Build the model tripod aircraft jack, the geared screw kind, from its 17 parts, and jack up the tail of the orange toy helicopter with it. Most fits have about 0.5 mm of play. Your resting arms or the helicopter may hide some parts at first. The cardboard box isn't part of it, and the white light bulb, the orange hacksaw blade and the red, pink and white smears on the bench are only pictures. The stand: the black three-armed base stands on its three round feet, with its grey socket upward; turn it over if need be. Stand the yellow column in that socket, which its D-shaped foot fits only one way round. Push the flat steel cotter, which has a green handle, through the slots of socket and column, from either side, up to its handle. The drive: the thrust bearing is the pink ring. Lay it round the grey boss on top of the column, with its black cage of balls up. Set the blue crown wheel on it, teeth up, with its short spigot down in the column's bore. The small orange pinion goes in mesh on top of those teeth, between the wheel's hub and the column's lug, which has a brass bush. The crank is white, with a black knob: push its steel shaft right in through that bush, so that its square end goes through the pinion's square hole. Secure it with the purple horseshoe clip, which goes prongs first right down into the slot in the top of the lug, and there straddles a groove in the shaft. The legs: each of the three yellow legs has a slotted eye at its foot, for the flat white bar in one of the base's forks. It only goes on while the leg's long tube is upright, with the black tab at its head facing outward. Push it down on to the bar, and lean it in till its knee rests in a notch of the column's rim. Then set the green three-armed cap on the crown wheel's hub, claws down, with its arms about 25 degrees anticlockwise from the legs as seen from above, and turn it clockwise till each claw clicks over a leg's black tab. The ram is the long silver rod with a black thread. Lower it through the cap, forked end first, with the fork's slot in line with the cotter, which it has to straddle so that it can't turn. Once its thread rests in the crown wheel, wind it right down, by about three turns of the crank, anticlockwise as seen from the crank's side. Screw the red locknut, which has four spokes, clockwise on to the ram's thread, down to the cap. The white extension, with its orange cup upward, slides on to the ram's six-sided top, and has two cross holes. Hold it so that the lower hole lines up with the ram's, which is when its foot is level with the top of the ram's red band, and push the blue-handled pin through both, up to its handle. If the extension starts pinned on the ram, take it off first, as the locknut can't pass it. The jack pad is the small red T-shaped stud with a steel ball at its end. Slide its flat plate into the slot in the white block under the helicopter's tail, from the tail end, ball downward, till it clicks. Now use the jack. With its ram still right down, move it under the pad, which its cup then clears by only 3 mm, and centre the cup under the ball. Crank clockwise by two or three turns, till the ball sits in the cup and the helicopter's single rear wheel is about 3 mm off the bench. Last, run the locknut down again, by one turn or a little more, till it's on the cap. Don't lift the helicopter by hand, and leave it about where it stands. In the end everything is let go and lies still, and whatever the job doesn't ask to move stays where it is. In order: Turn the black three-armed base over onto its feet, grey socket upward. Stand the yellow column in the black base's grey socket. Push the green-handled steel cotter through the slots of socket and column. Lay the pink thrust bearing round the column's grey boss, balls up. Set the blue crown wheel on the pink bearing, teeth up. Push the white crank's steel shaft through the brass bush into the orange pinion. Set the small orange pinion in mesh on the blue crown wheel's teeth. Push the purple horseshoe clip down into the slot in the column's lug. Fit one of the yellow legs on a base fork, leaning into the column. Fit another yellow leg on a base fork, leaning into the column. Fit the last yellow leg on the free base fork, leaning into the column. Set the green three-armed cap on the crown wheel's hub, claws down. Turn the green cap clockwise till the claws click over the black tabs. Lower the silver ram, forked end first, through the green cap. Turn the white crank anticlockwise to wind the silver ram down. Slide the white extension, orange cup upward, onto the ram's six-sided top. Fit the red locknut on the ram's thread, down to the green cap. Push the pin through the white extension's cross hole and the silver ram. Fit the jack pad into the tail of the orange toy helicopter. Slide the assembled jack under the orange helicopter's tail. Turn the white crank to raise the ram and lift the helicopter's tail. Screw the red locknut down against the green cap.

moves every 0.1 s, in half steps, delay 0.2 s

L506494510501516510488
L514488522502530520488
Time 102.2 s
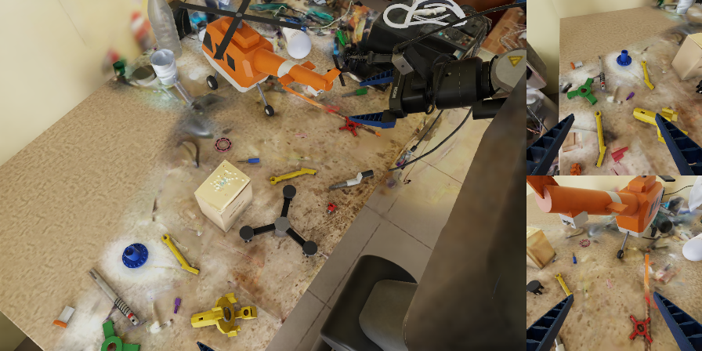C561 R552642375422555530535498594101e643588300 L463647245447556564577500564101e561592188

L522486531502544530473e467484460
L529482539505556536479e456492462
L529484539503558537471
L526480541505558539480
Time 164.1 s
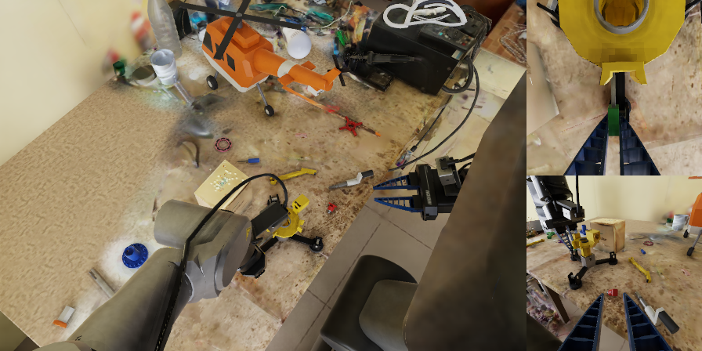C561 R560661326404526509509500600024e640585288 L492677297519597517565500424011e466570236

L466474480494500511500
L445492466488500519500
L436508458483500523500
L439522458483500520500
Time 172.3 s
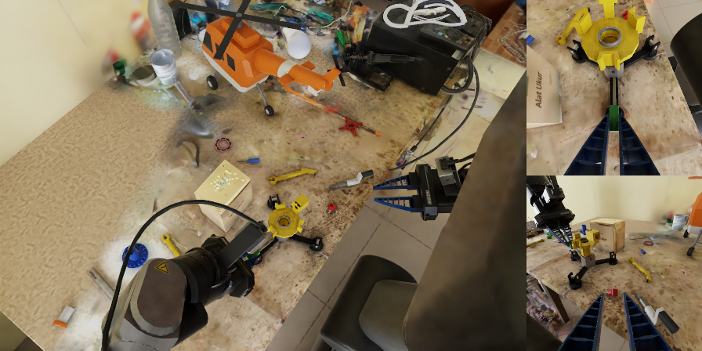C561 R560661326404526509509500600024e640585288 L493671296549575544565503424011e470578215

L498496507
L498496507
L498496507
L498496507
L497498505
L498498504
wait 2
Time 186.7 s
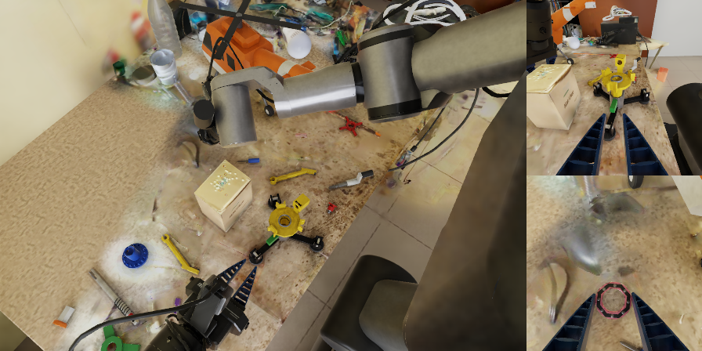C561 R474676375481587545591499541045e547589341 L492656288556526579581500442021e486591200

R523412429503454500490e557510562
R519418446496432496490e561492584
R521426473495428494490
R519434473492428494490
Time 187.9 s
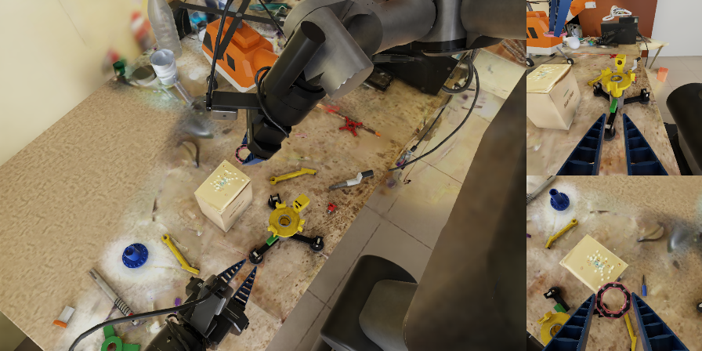C561 R492640336459591497490498600045e575582370 L492657288556526579581500442021e486591200

R571542399501432486490
R564546406501436489490
R536542441500462494490
R510538478501488499490
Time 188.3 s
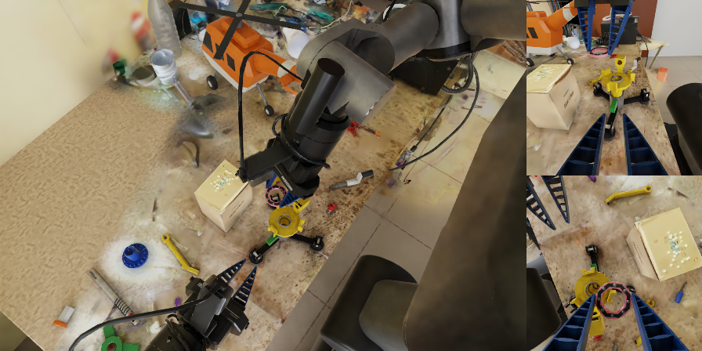C561 R507649316474595482443500582045e575584369 L492657288556526579581500442021e486591200

R500522497
R503508495
hold
hold
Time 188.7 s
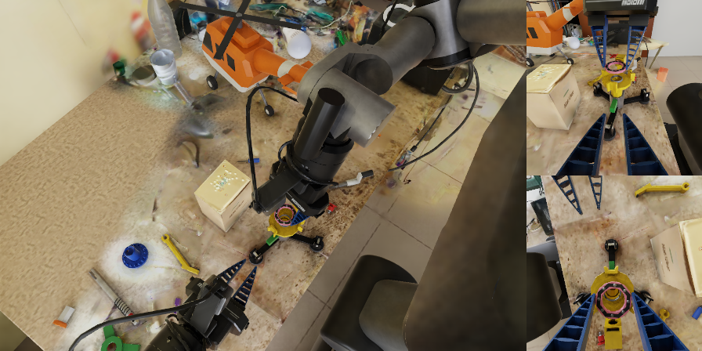C561 R510654311477595480435500576045e574586367 L492657288556526579581500442021e486591200

R500504497499498501490
R500508497497498503490
R500510500497500503490
R501508501
R501508501497500503490
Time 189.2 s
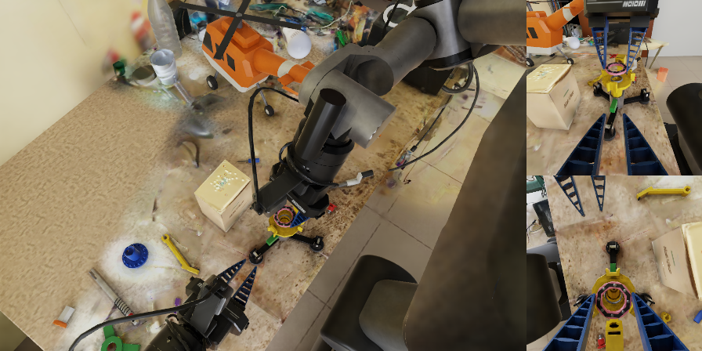C561 R510655310476595478434500575045e575586367 L492657288556526579581500442021e486591200

R500510500
R501512501497500503490
R501506501
R503508503497500503490
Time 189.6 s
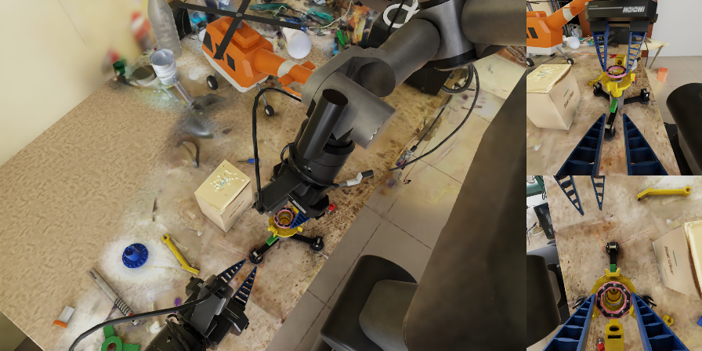C561 R510657310474594477434501575045e577587367 L492657288556526579581500442021e486591200

R500508500
R503510500497500503490
R501508501
R503506503
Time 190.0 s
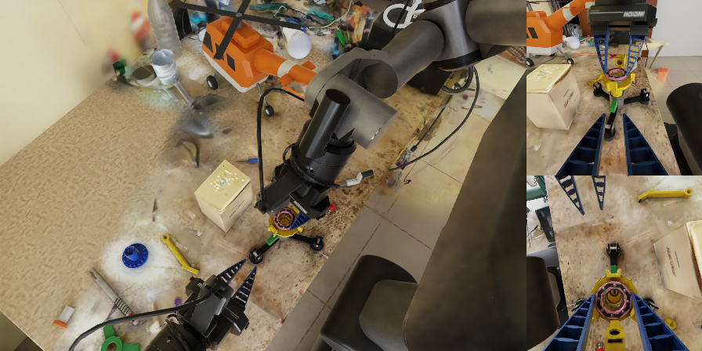C561 R510658310472593474434501575045e579587368 L492657288556526579581500442021e486591200

hold
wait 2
R500504500
R499506501
R500508500
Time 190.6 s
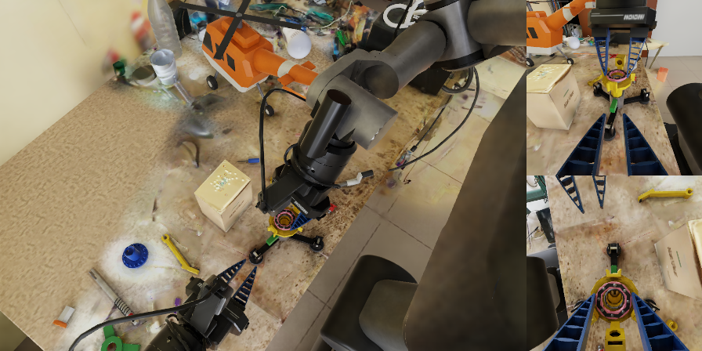C561 R510659310472592474434501575045e580588368 L492657288556526579581500442021e486591200

R500508500
R501508499
R500508500
R500506497
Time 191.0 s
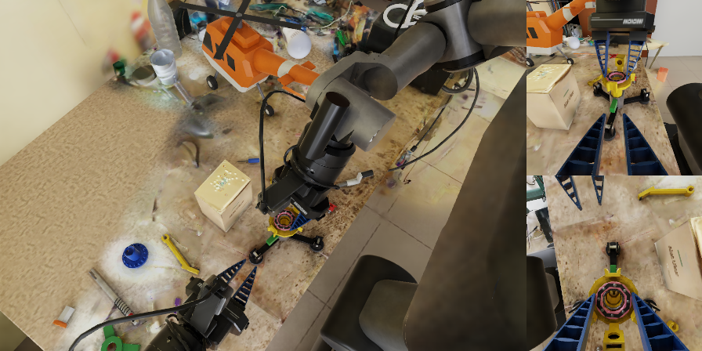C561 R510660310472592474434501575045e580588367 L492657288556526579581500442021e486591200

hold
hold
hold
hold
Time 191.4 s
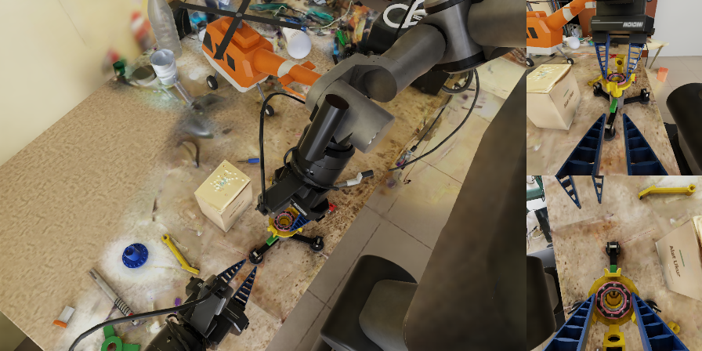C561 R510661310472592474434501575045e580588367 L492657288556526579581500442021e485590200

R500500500500500500514 L471498504482498500517
R500500500500500500507 L442496506463496498517
R500484500500500500505 L404490515449490503515
R500466500 L386494519437484505507
R491440524503492500500 L374496521440472513500
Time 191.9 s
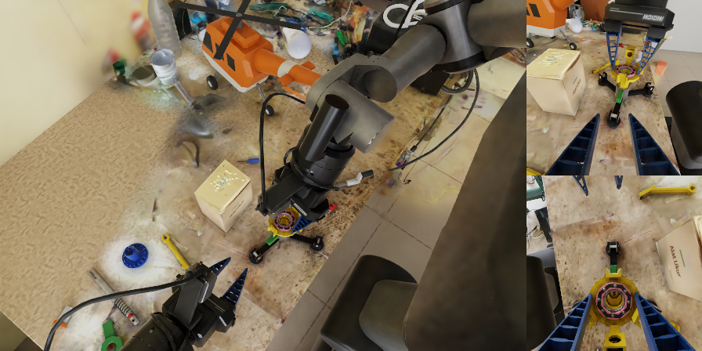C561 R510661310472592474434501575052e580588368 L484657288554540574583487446037e480585201

R484426546506486498500 L375504522444464518500
R471422585513478497500 L380516518453456520500
R465426608516470494500 L378518522462450526500e475462533
R465442603516478494500 L384530517474444528500e484476525
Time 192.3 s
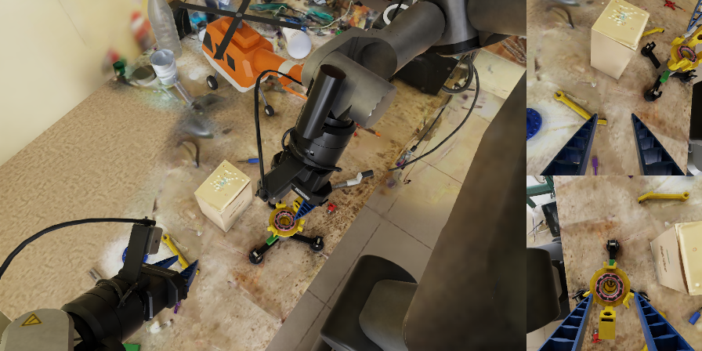C561 R511652313476593473430503571052e578583371 L462658290537570561593475473042e469571207

R473454578512486495500 L393532520486444529500
R486476536506492498500 L441522512492468518500
R491488516 L465516512496480514500
R497496503 L457518512498472515500
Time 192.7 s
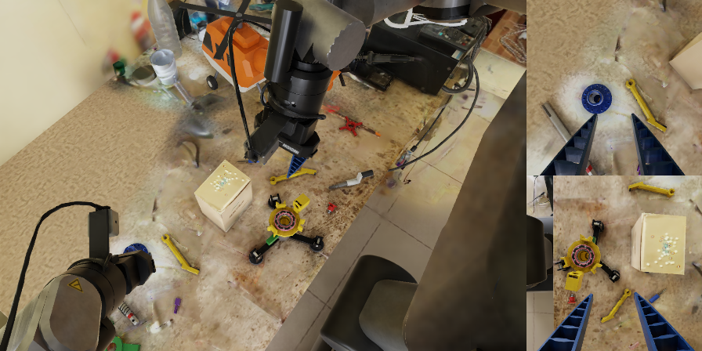C561 R506641331486597478418501558052e573570377 L435664294496585552598493520042e465565213

R499496501 L475512508498486510500
R499496501 L497504508
R499496501 L501500504
R499496501 L504500504
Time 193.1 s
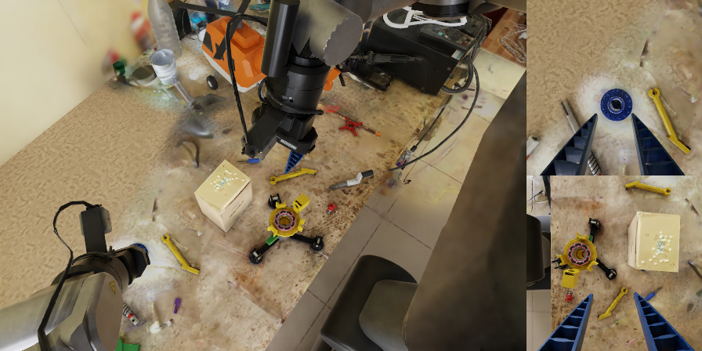C561 R505640332486597479418501557052e572570377 L429667295483585549594500533042e464563218

R499496501 L504500504
L504500504
L504500504
L504500504
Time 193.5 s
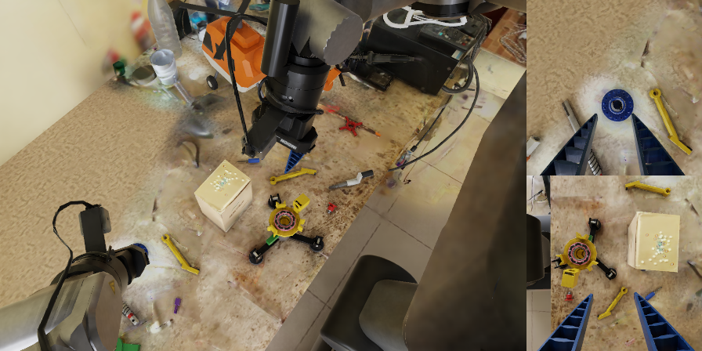C561 R505640333486597479418500557052e572569377 L428667295482585549594501533042e464563218

L504500504
L504500504
L504500504
L504500502
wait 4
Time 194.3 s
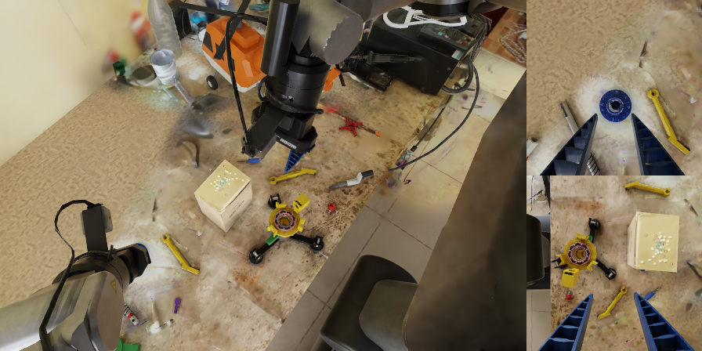C561 R505640333486597479418500557052e572569377 L429667295483585549595500533042e464563219

L495516510499500499500
L493530519496502498500
L497532521
L498526515
L497520508
L498518507
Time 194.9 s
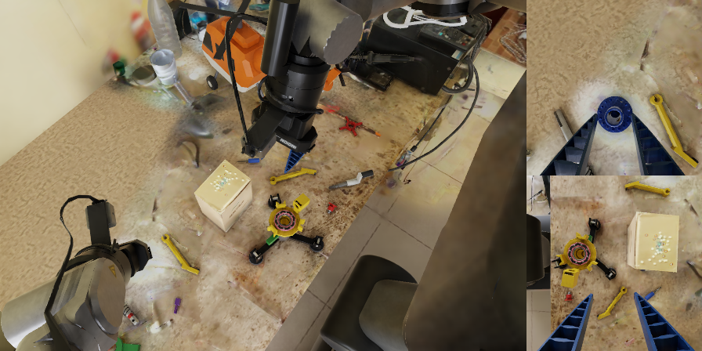C561 R505640333486597479418500557052e572569377 L428671298484586548595501531042e464567223

L500510503499498499460
L500504500499498499460
L499502499499500499472
L500500500500500500478
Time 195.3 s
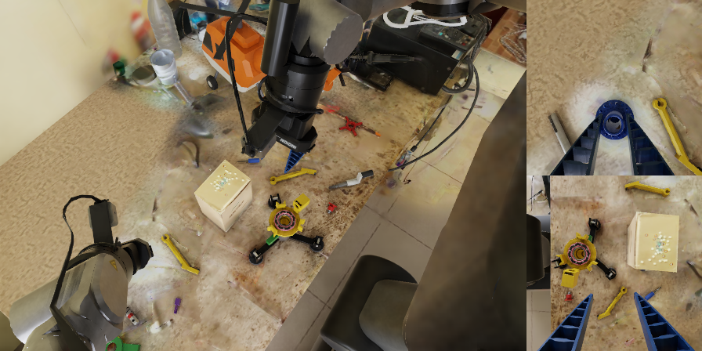C561 R505640333486597479418500557052e572569377 L427674300484586548595500532026e465570225

L500500500501500499478
L501502499500502500478
hold
hold
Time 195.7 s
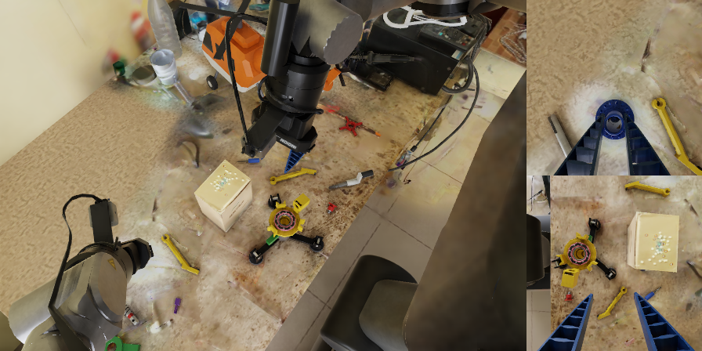C561 R505640333486597479418500557052e572569377 L427674300484586548595500531024e465570225

hold
hold
R495470507494494502500 L500484500
R489440515490488506500 L500468500
R475412535482480513500 L527442506500512500490
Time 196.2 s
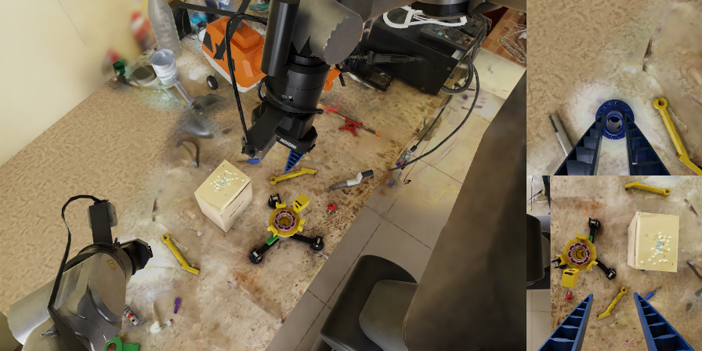C561 R505639332486596478417501556052e572569377 L427674300484587547595500532024e465569225

R472400544474472515500 L556426509500526500490
R469432549475478514500 L580422515501534501490
R472470541478482511500 L591426515501538501490
R488496519487490506500 L605436516500542500490
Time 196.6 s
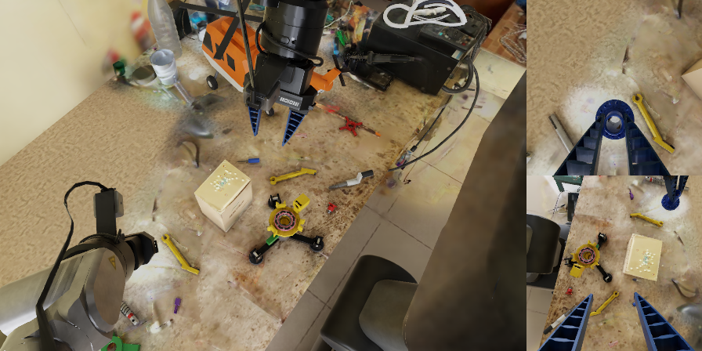C561 R502624337484592463409501542052e575563380 L434664301489587549597499523024e463562221

R495502507 L605444516500544500490
Re498516494 L609456518500546500490e501490492
Re498516494 L614464520500544500490e500500500
R501504499 L618470521501546499490
